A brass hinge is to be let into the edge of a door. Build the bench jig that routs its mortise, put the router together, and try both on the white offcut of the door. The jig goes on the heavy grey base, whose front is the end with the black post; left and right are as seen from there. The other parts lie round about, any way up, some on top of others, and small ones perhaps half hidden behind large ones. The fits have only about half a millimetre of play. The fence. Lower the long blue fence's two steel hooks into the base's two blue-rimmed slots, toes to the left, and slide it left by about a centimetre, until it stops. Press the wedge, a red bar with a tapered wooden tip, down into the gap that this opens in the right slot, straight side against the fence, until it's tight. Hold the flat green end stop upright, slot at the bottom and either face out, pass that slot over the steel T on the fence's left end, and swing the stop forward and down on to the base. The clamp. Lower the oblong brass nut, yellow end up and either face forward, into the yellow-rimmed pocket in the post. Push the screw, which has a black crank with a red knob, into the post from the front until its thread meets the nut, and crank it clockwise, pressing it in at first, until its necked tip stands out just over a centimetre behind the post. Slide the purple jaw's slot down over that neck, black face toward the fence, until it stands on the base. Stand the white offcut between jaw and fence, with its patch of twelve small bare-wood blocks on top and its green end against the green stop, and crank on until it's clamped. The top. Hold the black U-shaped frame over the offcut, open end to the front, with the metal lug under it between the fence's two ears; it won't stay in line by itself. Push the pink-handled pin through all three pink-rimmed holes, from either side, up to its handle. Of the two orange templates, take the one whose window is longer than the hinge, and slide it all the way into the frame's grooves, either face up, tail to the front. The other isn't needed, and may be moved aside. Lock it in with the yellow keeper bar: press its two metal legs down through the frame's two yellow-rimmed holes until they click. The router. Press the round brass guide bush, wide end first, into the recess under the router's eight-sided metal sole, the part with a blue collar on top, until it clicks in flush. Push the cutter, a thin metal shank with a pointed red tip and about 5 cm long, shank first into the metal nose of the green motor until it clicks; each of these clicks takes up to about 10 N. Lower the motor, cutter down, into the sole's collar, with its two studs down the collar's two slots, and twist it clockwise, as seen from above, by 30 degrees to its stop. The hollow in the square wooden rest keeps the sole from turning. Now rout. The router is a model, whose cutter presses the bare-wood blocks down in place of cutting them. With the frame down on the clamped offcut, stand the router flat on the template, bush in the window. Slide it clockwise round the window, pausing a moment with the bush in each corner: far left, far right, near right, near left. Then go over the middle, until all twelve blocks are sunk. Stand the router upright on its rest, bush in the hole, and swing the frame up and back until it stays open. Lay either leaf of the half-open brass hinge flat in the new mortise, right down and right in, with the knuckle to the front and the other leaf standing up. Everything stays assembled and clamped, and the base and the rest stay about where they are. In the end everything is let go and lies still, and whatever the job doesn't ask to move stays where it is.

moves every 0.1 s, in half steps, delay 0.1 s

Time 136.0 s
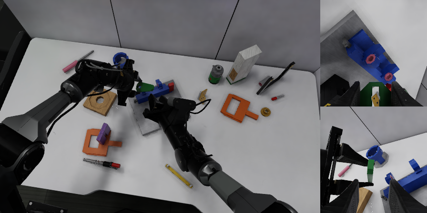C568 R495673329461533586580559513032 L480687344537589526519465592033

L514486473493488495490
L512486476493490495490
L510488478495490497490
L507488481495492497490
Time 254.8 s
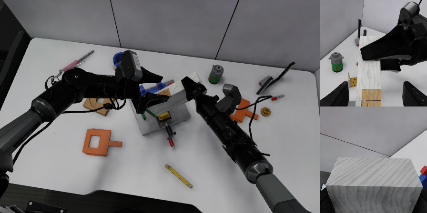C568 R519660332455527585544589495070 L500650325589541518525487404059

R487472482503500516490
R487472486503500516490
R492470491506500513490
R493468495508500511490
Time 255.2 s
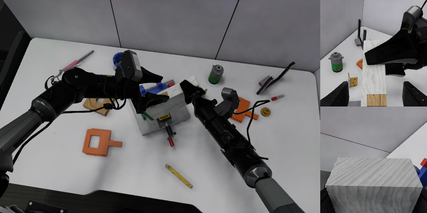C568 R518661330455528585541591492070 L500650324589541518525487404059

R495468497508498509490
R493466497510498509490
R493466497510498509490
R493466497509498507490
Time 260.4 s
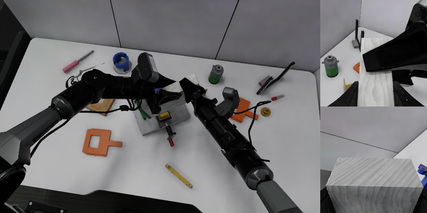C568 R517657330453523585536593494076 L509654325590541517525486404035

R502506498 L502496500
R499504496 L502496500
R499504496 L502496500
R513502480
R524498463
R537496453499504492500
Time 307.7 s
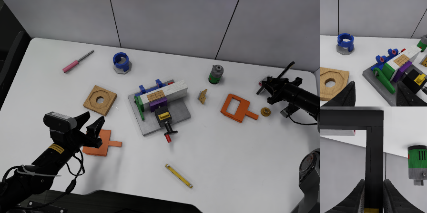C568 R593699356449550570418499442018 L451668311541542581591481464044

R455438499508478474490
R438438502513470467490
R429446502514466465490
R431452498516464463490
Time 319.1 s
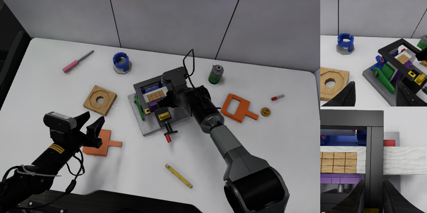C568 R509693340480587546593502537018 L451668311541542581591481464044

R500488502
R500488502
R500488502
R500488502
R500490502
R500490502
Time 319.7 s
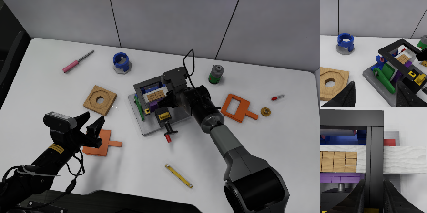C568 R509693340481587546593501537018 L451668311541542581591480464044

R501490504
R501492504
R499494504
R498494502
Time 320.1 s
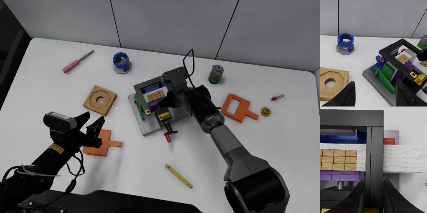C568 R509693339481587545593501538018 L451668311541542581591480464044

R498494502
R498494502
R498496502
R498496502
R498496502
R498496502
R498496502
R498496502
R500496502
R500496502
R498496502
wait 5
R500496502502502502490
R501496504
R499498506
R499500504
hold
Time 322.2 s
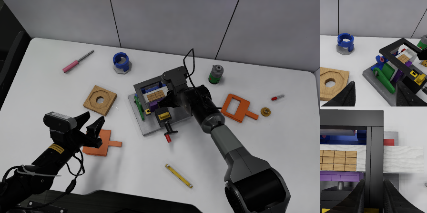C568 R509692340481587546593500538018 L451668311541542581591480464044

R499500504
R499500504
R499500504
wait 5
R500504500
R500504498
R502508500
R502510502
R502510502
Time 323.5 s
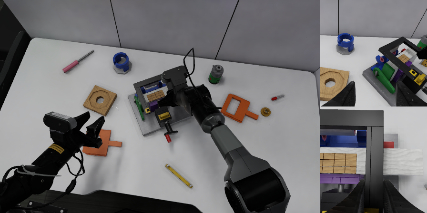C568 R509692340481586547593501537018 L451668311541542581591480464044

R502510500
R502508498
R502506498
R502506498
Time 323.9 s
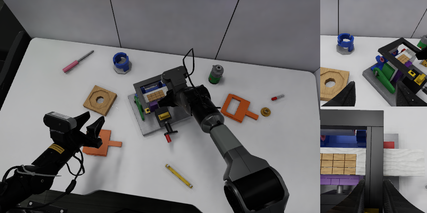C568 R509692341481586547593501537018 L451668311541542581591480464044

R501508496
R499508494
R499508494
R499508494
R499508496
R501510496
R504510497
R504510497
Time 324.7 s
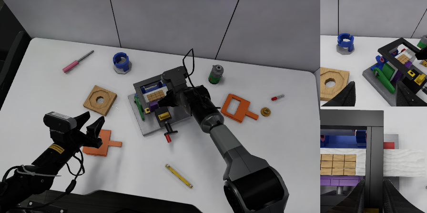C568 R509693341480586547593501537018 L451668311541542581591480464044

R501508496
R501508494
R501508494
R501506496
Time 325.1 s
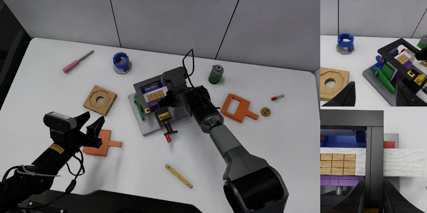C568 R509694341481586547593501537018 L451668311541542581591480464044

R502504498
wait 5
R500504500
R502508500
R502512500
R502514500
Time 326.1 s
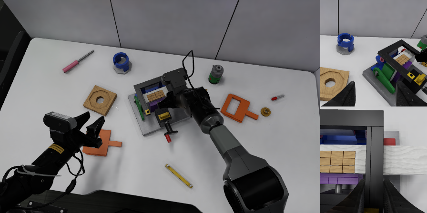C568 R509695340481586546593501537018 L451668311541542581591480464044

R500516500
R500514502
R500510502
R502506500
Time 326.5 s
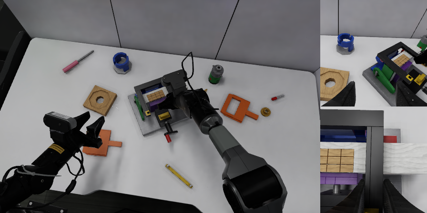C568 R509697340481587546593501537018 L451668311541542581591480464044

hold
hold
hold
hold
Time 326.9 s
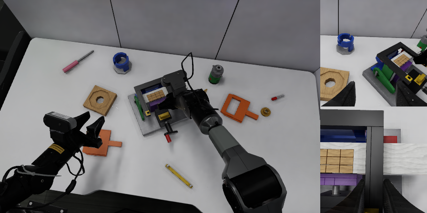C568 R509697340481586547593501537018 L451668311541542581591480464044

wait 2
L511500527500506510482
L523500555497510521482
L529500564496512525491
L524506571496514527500
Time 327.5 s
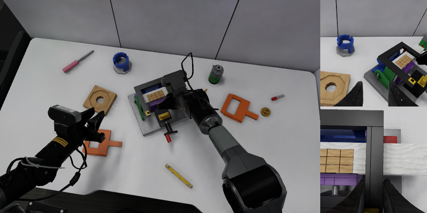C568 R509697340481586547593500538018 L453667316541545580591486462027

L517514576495514531500
L512516569494512527500
L502520571495514529500
L494526572493512530500
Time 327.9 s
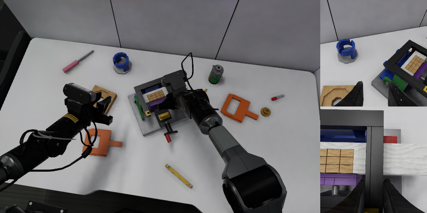C568 R509697340481586547593500538018 L456669329538553576590498456026

L490526571493512530500
L481530570493512530500
L475534569493512530500
L471534568493510530500
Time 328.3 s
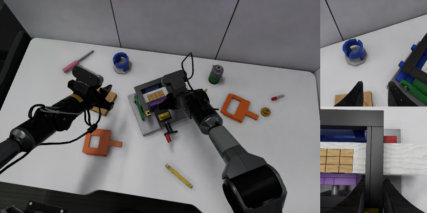C568 R509697340481586547593500538018 L454674341534562571586510451026

L464536565491510530500
L458538564491508528500
L453538561490506526500
L448540555490506526500
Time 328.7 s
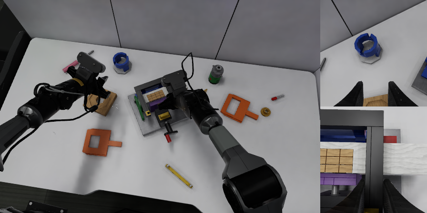C568 R509697340481586547593500538018 L448680352527570567582521446026

L444542552488506526500
L442540550488506526500
L437540547488506526500
L434540544488506526500
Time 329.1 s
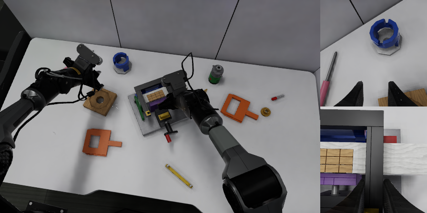C568 R509697340481586547593500538018 L440687362518577562577528442026

L436540539488504524500
L431540536488504524500
L428540532488502522500
L426540531488502522500
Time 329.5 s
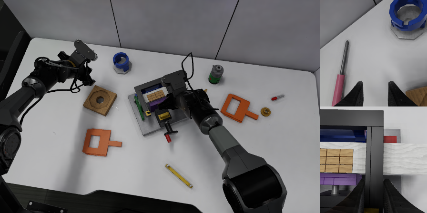C568 R509697340481586547593500538018 L429694369509582556572534439026

L423538527488502522500
L423538523488502522500
L426536521487502520500
L447524513490502516500
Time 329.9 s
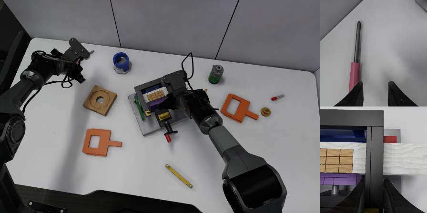C568 R509697340481586547593500538018 L417701374500586550567537436026

L455518508492500512500
L461516507492500512500
L461514507494500511500
L462514504493500509500
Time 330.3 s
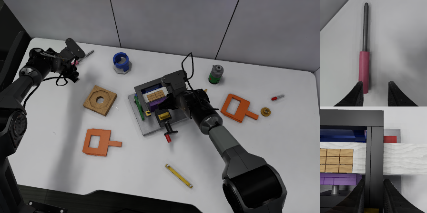C568 R509697340481586547593500538018 L410705375495588547564539434026

L468510503493500507500
L474506502495500507500
L478506502495500507500
L478506500497500507500
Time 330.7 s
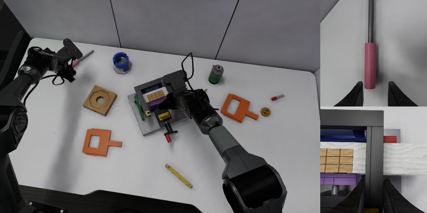C568 R509697340481586547593500538018 L406707376492589544563539433026

L478506500497500505500
L478504502497500505500
L484502501
L490500500
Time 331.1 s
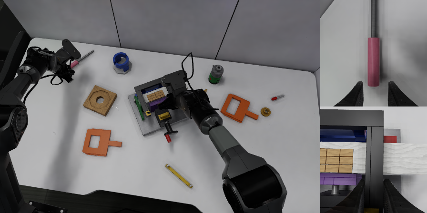C568 R509697340481586547593500538018 L404708377490590543562539432026

L494498499
L494498499
L494496499
L493498497
L494498499
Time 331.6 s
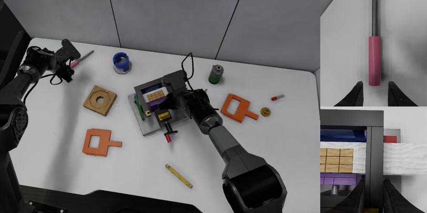C568 R509697340481586547593500538018 L403708377490590543562539432026

L496498499
hold
hold
hold
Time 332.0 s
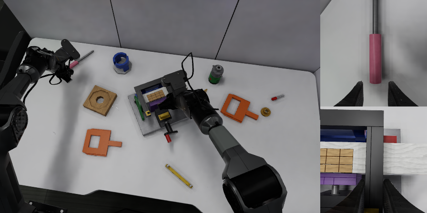C568 R509697340481586547593500538018 L403708377489590542562539432026

L499512506
L498524512
L496524513
L496526513
L498522514
L498518514
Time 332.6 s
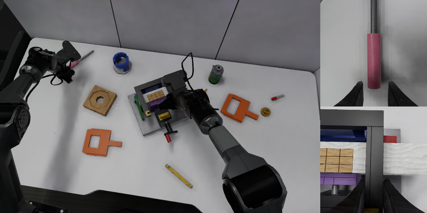C568 R509697340481586547593500538018 L402712378489591541562538431026

L498516514
L500510514
L500510514
L500510514
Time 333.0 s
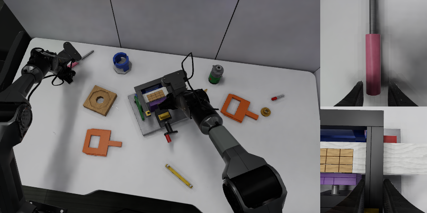C568 R509697340481586547593500538018 L402715378489591540562538431026

L500510514504498499500
L500508512
L500506510
L502502510
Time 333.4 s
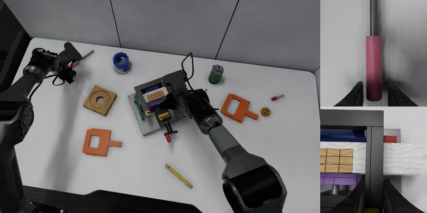C568 R509697340481586547593500538018 L401717379488591540562538431026

L501500508
L501500508
L501500506
L501500506
L501500506
